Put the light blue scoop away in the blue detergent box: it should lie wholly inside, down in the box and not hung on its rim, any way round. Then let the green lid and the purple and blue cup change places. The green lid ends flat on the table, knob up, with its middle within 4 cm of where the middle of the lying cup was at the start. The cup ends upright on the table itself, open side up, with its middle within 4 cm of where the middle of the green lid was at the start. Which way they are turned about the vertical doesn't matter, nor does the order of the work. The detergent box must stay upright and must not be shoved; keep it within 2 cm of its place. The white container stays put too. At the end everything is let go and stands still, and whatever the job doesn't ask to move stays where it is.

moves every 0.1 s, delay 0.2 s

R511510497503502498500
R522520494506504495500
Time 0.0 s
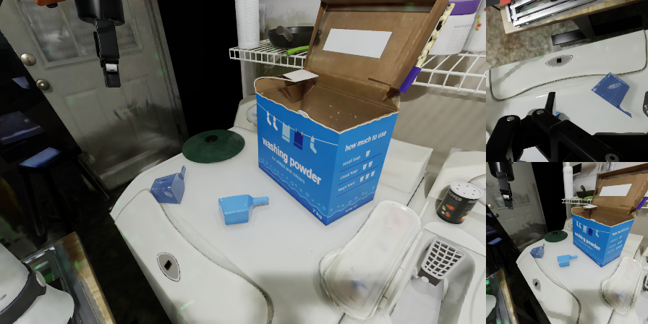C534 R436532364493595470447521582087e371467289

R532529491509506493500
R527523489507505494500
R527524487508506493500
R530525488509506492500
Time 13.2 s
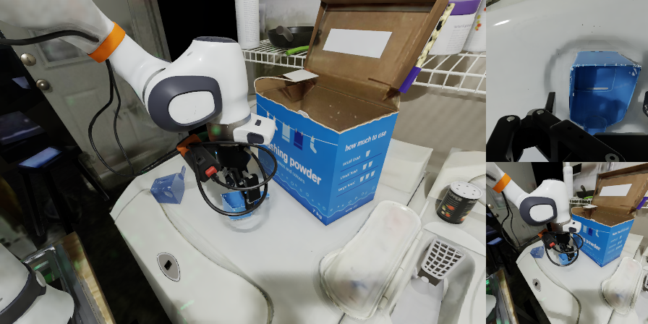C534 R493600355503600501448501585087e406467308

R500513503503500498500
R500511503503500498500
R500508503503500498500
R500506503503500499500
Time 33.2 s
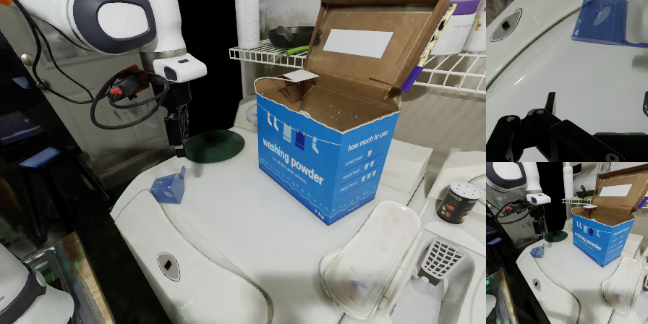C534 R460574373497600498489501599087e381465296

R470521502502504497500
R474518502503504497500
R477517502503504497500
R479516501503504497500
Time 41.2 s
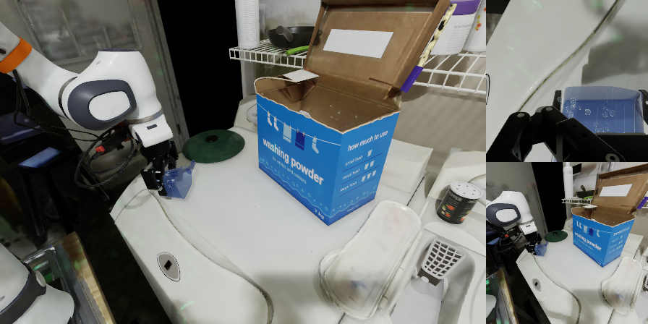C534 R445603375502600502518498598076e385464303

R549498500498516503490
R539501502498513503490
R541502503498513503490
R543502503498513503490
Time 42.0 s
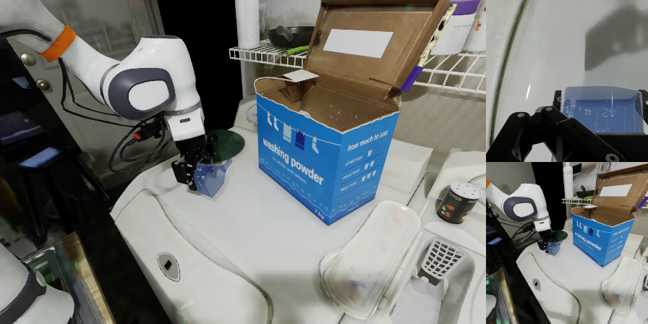C534 R469599374503600502545496589076e395465308

R542506502498513503490
R533506503498510503490
R524511503498506503490
R517515503498504503490
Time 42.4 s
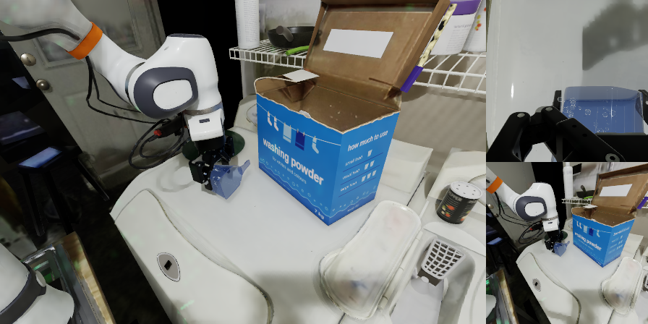C534 R478600374503600502554497584076e402466310

R514516502498502502490
R514516502
R513512503
R513511504
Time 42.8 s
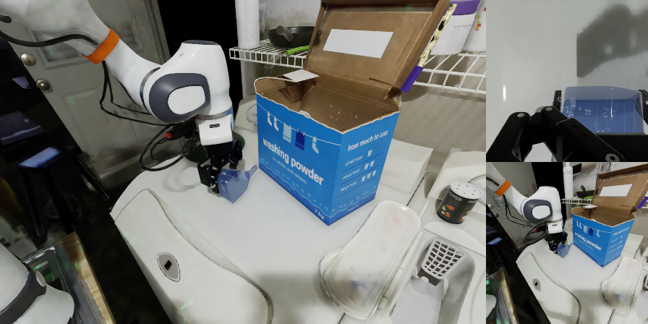C534 R483604373501600501558499582076e407468313

R512510504
R511511504
R511511503
R511511503
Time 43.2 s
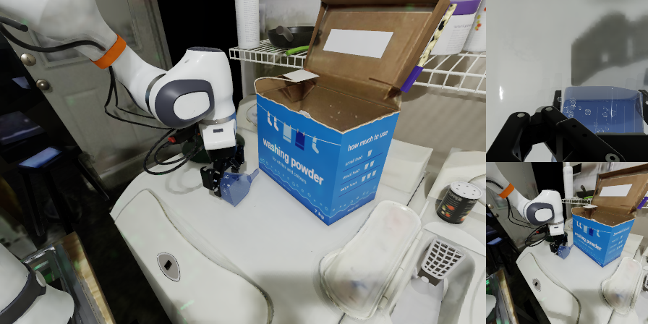C534 R484607373500600501558499582076e410469314

R510508503
R510506503
R510503503
R510502503
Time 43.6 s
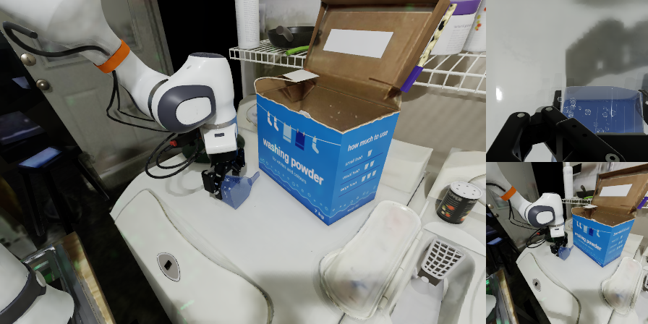C534 R484609373500600501558499582076e412470315

R510502503
R509502503
R508502503
R505502502
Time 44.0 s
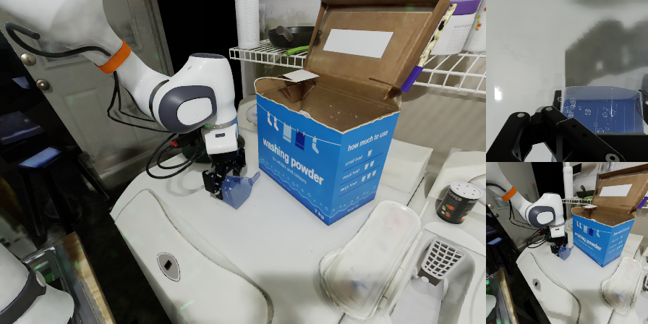C534 R485609374500600501558499581076e412470315

R503502502
hold
hold
R498500500
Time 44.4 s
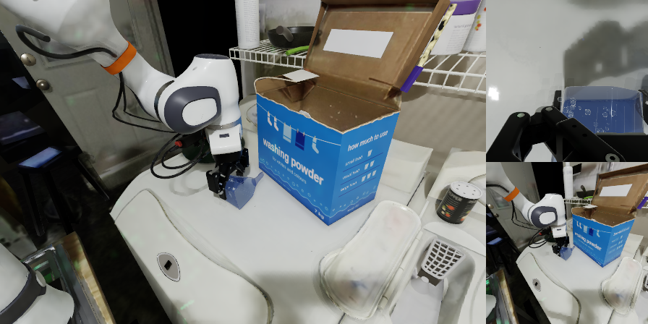C534 R487610374501600501559499581076e414471316

R497500500
R497500500
R497500499
R498500499
R498500499
R498500499
R498500498
R498500498
R498500498
R498500498
R498500498
R498500498
R498500498
R498500499500500500514
R499500499500500500509
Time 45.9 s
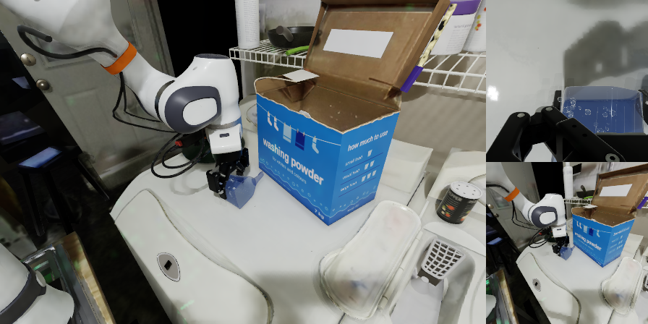C534 R487610375501600501559499581076e414471316

R499499499500500500509
hold
R502497501
R503496502
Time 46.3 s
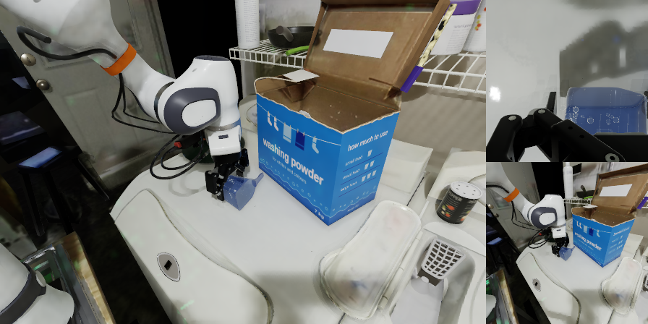C534 R486610374500600500559500581086e414471316

R503496502
R502497502
R502498502
hold
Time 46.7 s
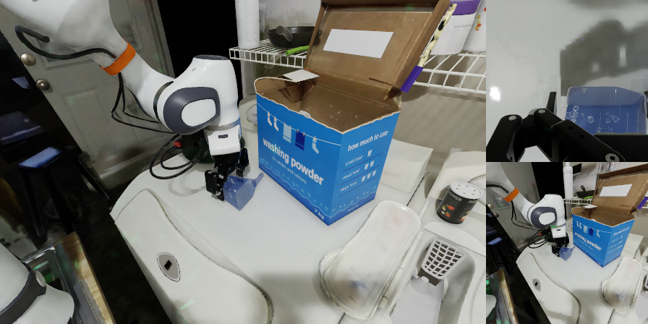C534 R486610374500600500559499581086e414471316

hold
R501482501
R501463501
R499448502
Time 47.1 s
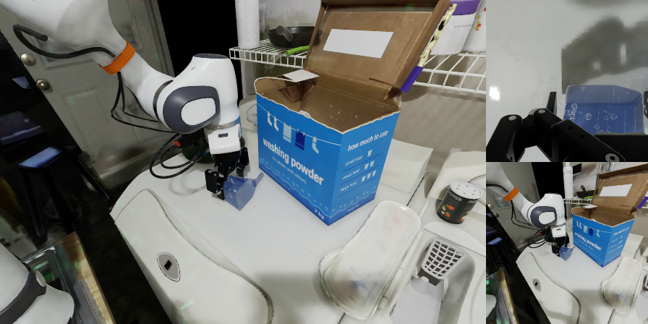C534 R486609374501600501559499581086e413470316

R497438503
R490449517500494502500
R485464530500488503500
R485482529500488504500
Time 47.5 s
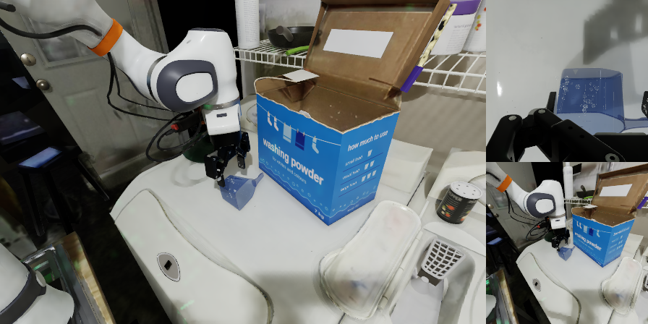C534 R488596375503600500559498581086e407468313

R484495536500486504492
R485501539500484504492
R486504543500483504494
R487505547499482504500
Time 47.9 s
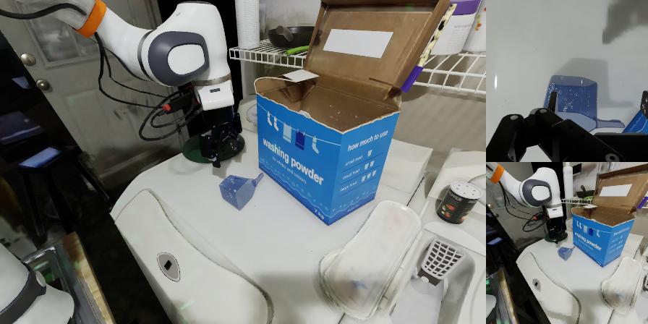C534 R484588383504600501549498587080e403467312

R488505549499481504500
R489505547499481504500
R490506548498481504500
R491506548498480503500
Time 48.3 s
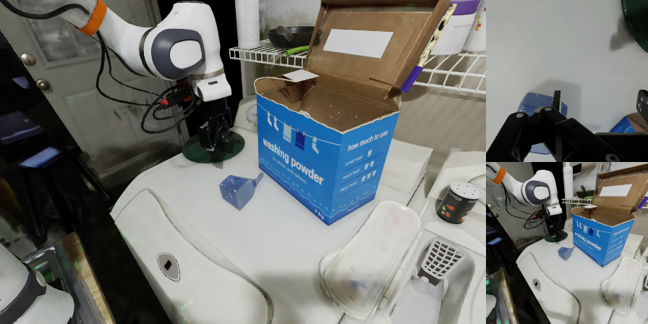C534 R480588394504600502537497593078e405468315

R492506546498481503500
R491506547498480503492
R491505548498480502492
R492505547498481502493
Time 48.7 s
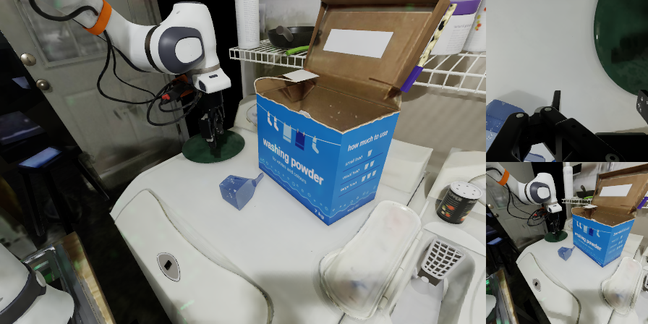C534 R475588409502600502518497598077e409470321

R491505548498480502500
R491505547498480503500
R492505545498481503500
R496506534498486502500
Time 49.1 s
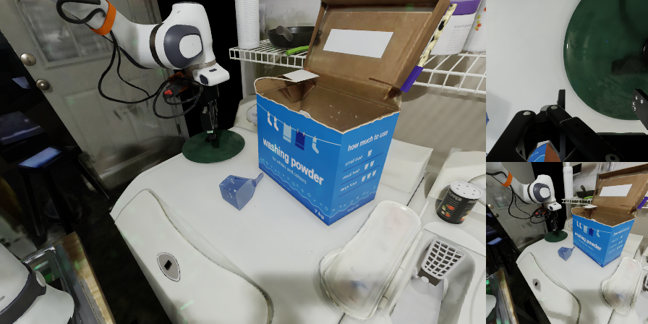C534 R471588423502600502500498600069e413473327

R498506530498488502500
R498505525498489502500
R498504524498489502500
R497504521498490502500
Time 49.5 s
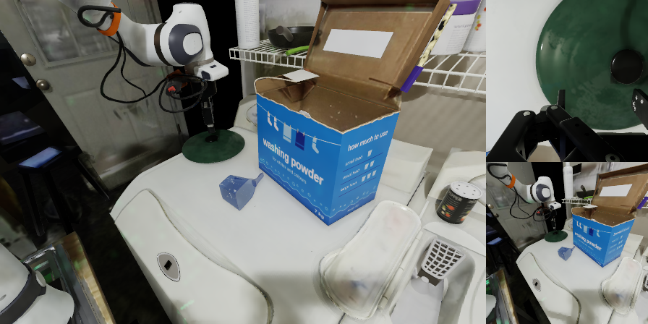C534 R468589432502600502487498599069e416477332

R498504519498491502500
R498504516498493502500
R499504514498493502500
R499504513498493502500
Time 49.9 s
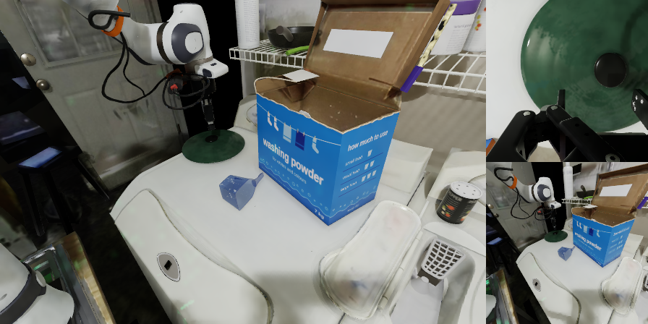C534 R467589437502600502481498598069e417479335

R499504513498493502500
R499504511498494502500
R499503509498495502500
R500503506498496502500
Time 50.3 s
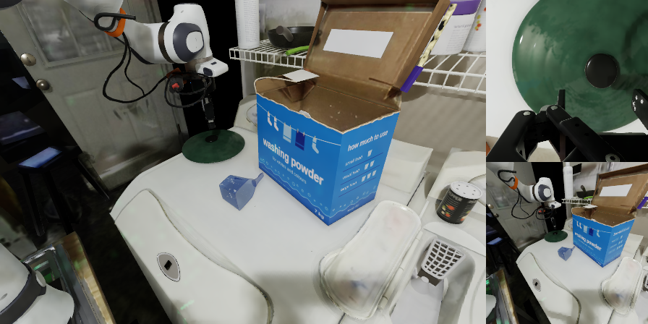C534 R466589441502600502476498597069e418480337

R500503504498497502500
R501503503498497502500
R501503503498497502500
R501503503499498502500
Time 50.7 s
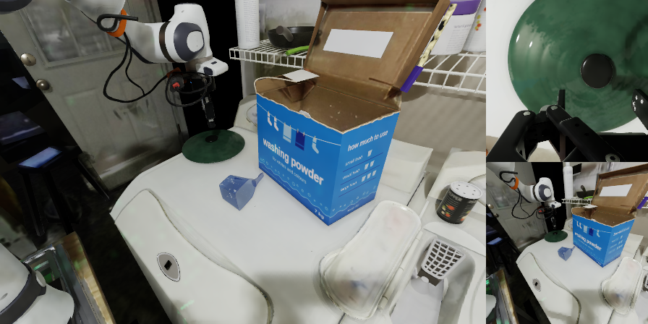C534 R466589442501600502475499597069e419481338

R501503502
R501502501
hold
hold
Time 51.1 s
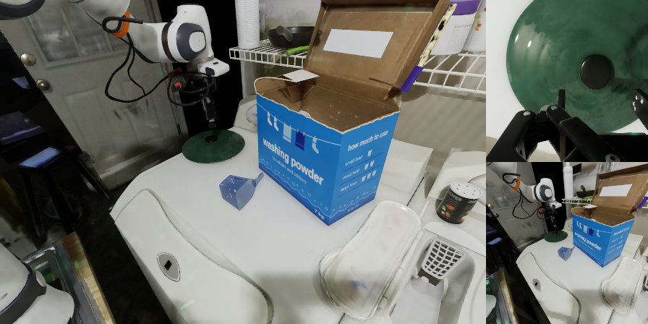C534 R466590443500600500473500596069e420483339

R500498499
R499499499
R499499499
R499499498
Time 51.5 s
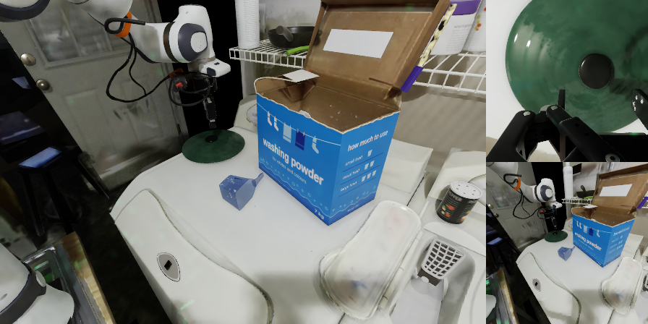C534 R467590443499600500473499596069e420483340

R499499498
R499499498
R499499498
R499499498
R499499498
R499499498
R499499498
R499500498
R499500498
R499500498
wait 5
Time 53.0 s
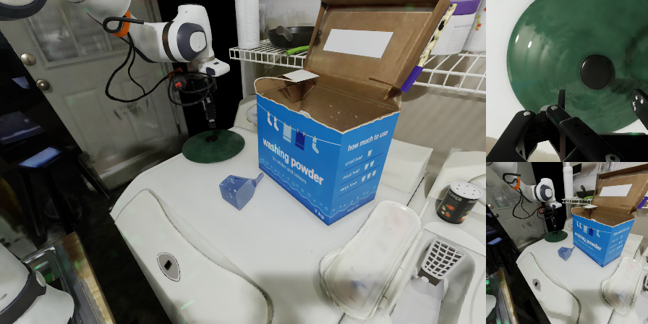C534 R466590443499600500473500596069e420483339

hold
R498514503500499500500
R496526505
R496527506
R497531510
R499530511
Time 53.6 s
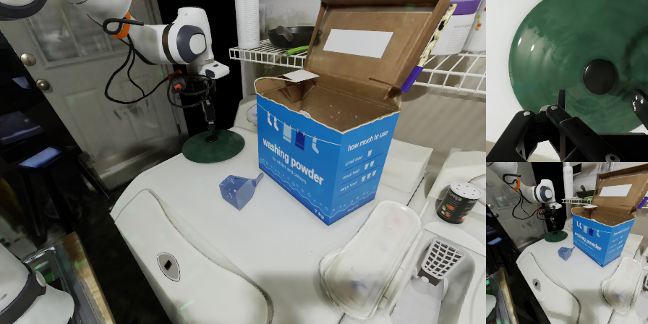C534 R465592441499600499472500596069e420483339

R500528512
R502523511502500498500
R503520511502500498500
R504517510502500497500
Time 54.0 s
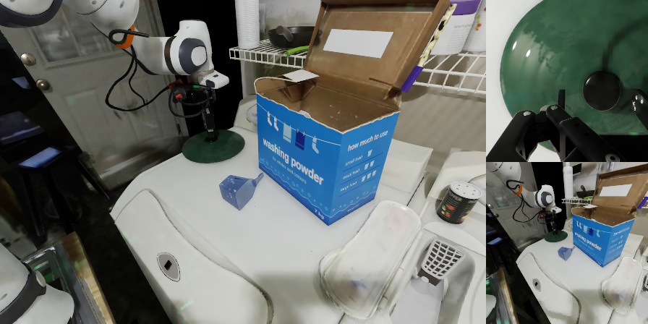C534 R464599442498600499471500596069e422485341

R504516509502500497500
R504516509
R503516509
R504516509
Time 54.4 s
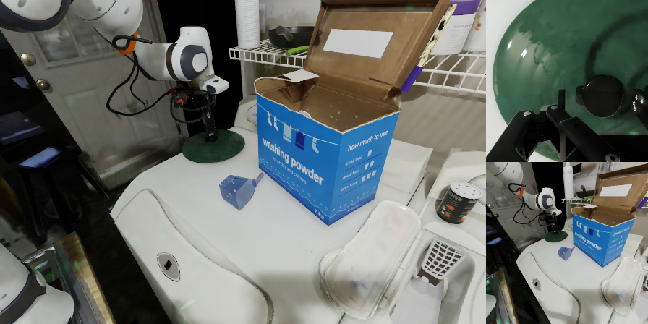C534 R463603442498600499470500595069e423486342

R504515509
R504512509
R504510509
R504508509
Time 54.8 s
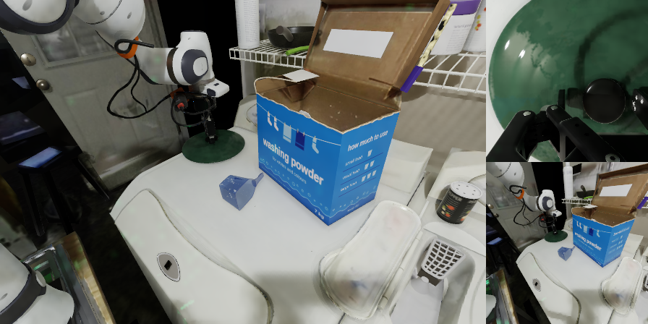C534 R463605442498600499470500595069e423487343

R504507509
R503506507501501499460
R502504506500501499460
R501503505500501500460
